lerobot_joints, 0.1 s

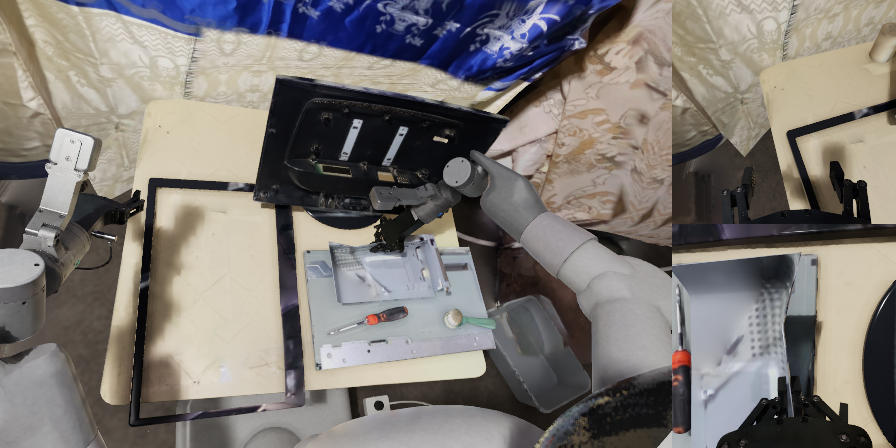R joints 67 38 -98 -53 33 1 72, 426 -195 72, -25 46 -85, 97 9 -23, 4. L joints 3 15 -21 -116 13 55 -50, 466 323 236, 79 -20 -58, -25 -97 -2, 70. Camera 140 197 871, 37 -33 -87, -13 -94 31
{"right_j1.pos": 66.6, "right_j2.pos": 38.3, "right_j3.pos": -97.7, "right_j4.pos": -53.0, "right_j5.pos": 32.9, "right_j6.pos": 1.4, "right_j7.pos": 71.6, "right_grip.pos": 6, "left_j1.pos": 3.0, "left_j2.pos": 15.5, "left_j3.pos": -20.9, "left_j4.pos": -116.4, "left_j5.pos": 13.2, "left_j6.pos": 55.5, "left_j7.pos": -50.3, "left_grip.pos": 100}

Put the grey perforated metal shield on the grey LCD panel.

{"right_j1.pos": 65.5, "right_j2.pos": 37.0, "right_j3.pos": -97.9, "right_j4.pos": -50.9, "right_j5.pos": 32.9, "right_j6.pos": 0.3, "right_j7.pos": 71.3, "right_grip.pos": 0, "left_j1.pos": 3.0, "left_j2.pos": 15.5, "left_j3.pos": -20.9, "left_j4.pos": -116.4, "left_j5.pos": 13.2, "left_j6.pos": 55.5, "left_j7.pos": -50.3, "left_grip.pos": 100}
